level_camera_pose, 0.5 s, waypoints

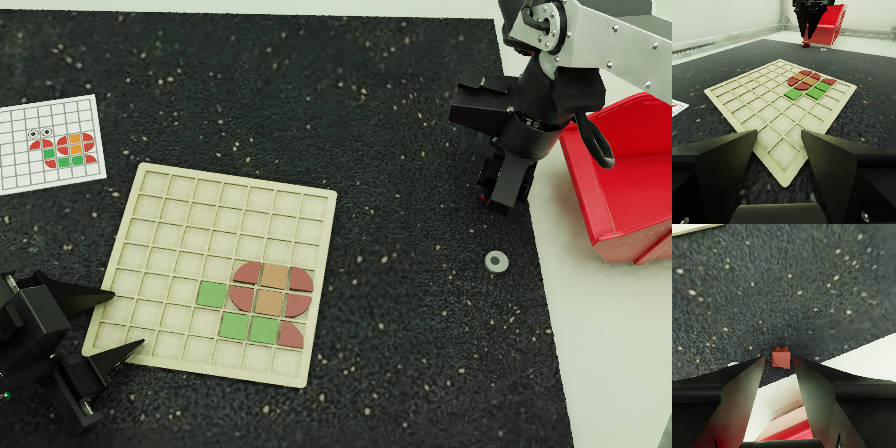R 236 648 382, 0 100 -1, 37 1 93, 35. L -142 676 223, 64 58 51, 59 5 -80, 53. Camera 691, 9 89 44, 100 -10 0
R559662345500600499537501593035 L465669306564558551559505420053

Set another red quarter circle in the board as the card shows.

R559664346501600500537499593035 L462675302559566547561501421052
